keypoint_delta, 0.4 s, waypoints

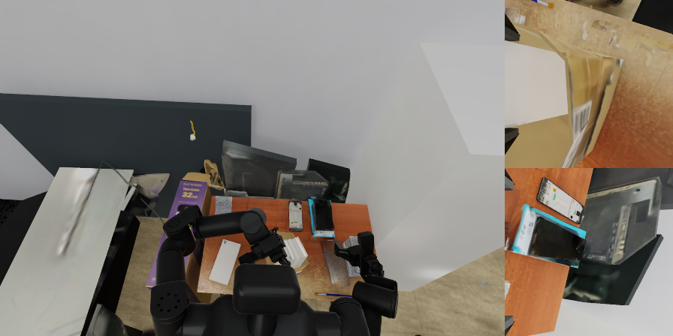R 388 1113 427, -13 56 82, 98 -6 20, 107. L 129 1149 383, 37 92 16, -39 0 92, 83. Camera 1310, 1 82 57, 100 -1 0

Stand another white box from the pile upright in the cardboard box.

L500500500494500513505500486
